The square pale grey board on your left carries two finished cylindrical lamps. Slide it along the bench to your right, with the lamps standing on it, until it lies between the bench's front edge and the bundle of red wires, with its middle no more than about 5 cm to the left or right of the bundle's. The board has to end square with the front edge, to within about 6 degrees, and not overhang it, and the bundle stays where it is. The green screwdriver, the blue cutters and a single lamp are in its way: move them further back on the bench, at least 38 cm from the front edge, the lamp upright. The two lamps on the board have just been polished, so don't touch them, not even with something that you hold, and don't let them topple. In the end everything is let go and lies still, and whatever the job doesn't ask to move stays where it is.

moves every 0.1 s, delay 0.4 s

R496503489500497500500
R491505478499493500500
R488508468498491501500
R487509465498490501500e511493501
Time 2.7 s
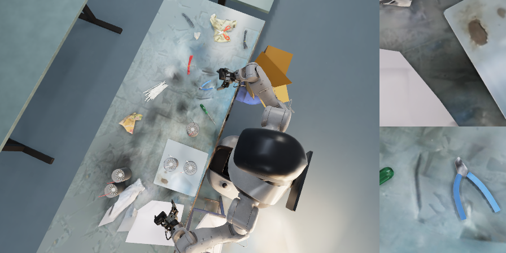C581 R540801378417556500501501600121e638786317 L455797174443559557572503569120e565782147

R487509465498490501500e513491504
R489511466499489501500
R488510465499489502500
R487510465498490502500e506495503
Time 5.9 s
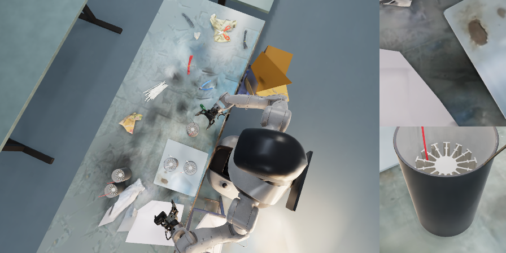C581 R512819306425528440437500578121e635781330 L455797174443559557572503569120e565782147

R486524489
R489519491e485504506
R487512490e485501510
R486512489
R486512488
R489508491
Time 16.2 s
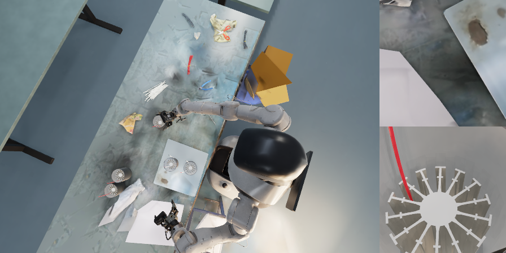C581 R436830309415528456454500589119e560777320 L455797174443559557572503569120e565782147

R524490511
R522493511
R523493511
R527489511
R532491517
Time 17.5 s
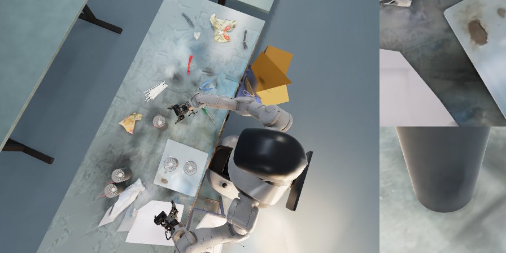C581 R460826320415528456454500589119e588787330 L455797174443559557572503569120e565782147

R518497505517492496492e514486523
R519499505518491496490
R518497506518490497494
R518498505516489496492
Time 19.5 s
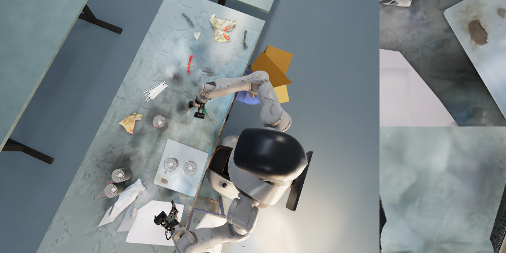C581 R500833335464588470407466512080e600761359 L455797174443559557572503569120e565782147

R516500508507483492494
R515500507507483492492
R515500506506483492495
R516502506504483491492
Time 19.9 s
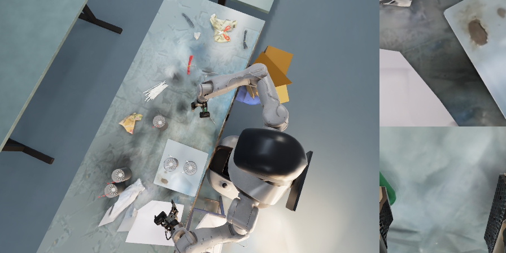C581 R509835338483595475404478482070e593746364 L455797174443559557572503569120e565782147

R514503505504484492494
R508501502502489495500e481482496
R503504499500495497500e485486497
R502505502501498498500
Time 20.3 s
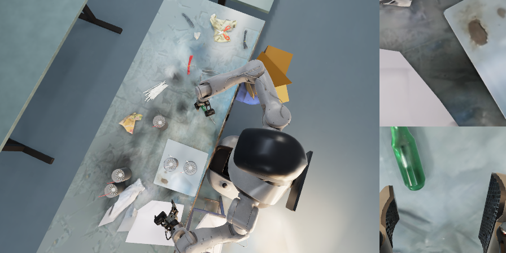C581 R517837341500598482410492458061e586737364 L455797174443559557572503569120e565782147

R502506500
R502506499500499499500
R503506499e490492497
R503505498500498499500e489490497
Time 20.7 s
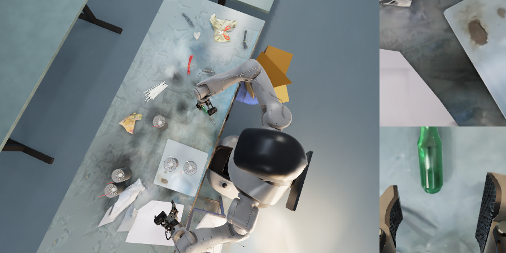C581 R520839342508599485415499447056e581732363 L455797174443559557572503569120e565782147

R501503501
R500503500
R500502499
R501501498e495496498
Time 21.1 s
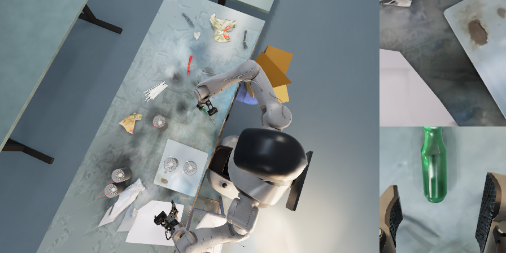C581 R521842342509598485416499446056e579732363 L455797174443559557572503569120e565782147

Re495496498
R499498499
R498497499
R499498499
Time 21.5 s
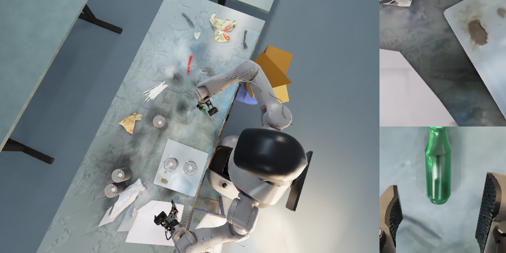C581 R522844343510599486417500445056e577731362 L455797174443559557572503569120e565782147

R499498498
R499498498
R499498498
R499498498
R499498498
R499498498
R500498498
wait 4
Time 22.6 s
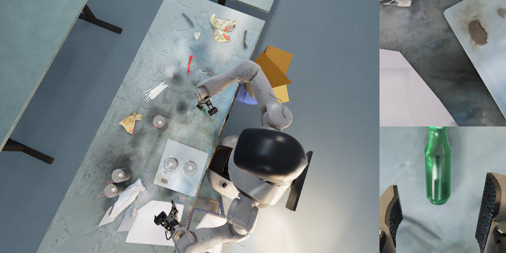C581 R522843343510599486417500445056e576730362 L455797174443559557572503569120e565782147

R500503500
R501505501
R502507501
R502507501e493497497
R501508501500501499500e491496496
R500506503
R499505503
R501507501
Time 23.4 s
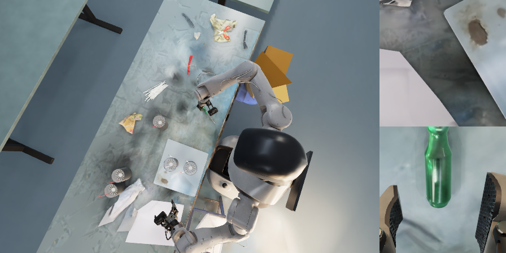C581 R522844343510598486417500445056e576730362 L455797174443559557572503569120e565782147

R502507501500501500500
R501507501e494498497
R500507501e492497496
R500506503
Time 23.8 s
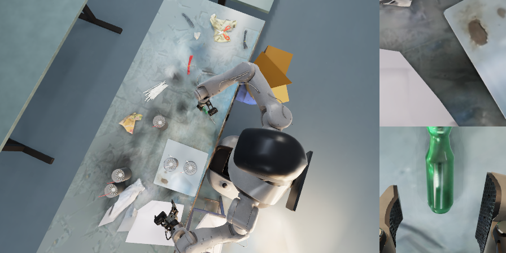C581 R522847343510598485416501446056e573730361 L455797174443559557572503569120e565782147

R499506502
R500507501
R501507500
R500507500
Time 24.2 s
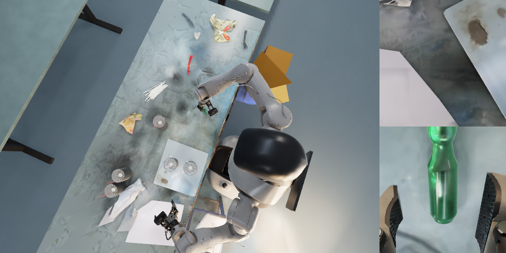C581 R523849343510598485416501446056e572730360 L455797174443559557572503569120e565782147

R500508500e493500496
R500507500e493500496
R500505501
R498503501
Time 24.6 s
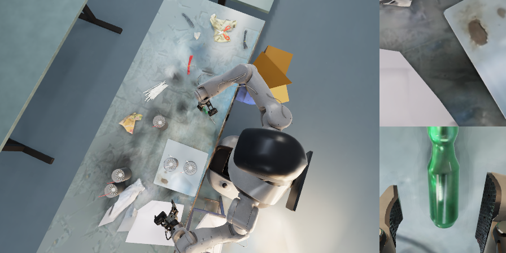C581 R523852344510598485416501446056e571731359 L455797174443559557572503569120e565782147

R500504500
R500504500
R500504500
R499503500
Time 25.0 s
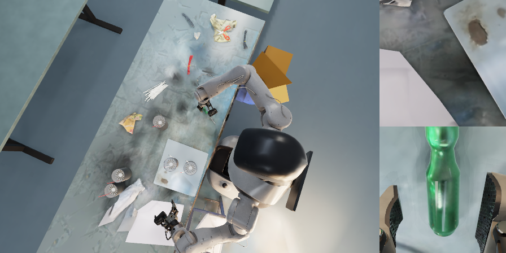C581 R523854344510598485416501446056e569731358 L455797174443559557572503569120e565782147

R499503500
R499503499
R500501499
R500499499e497495498
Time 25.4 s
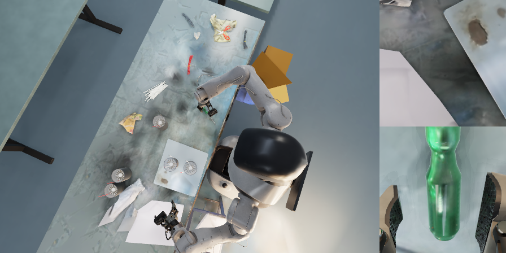C581 R523855344510598485416501446056e569732358 L455797174443559557572503569120e565782147

R499499500500500501460e497495498
R499499501501500501460
R499500500500500500465
R500500500500500500484
